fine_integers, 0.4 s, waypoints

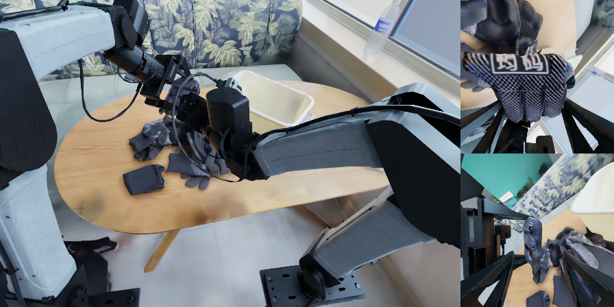R 378 -12 197, 94 30 -19, 11 -76 -64, 76. L 426 21 202, 25 -64 -72, 68 -42 61, 82. Camera -92 5 544, 66 -16 -74, -15 -99 8
37770,-1210,19695,-19979,4093,-14658,7605,42646,2136,20240,21620,10013,-611,8192

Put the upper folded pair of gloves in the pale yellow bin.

40558,-445,20187,-19795,3983,-14843,7679,42252,1318,20458,21526,9797,-904,6506
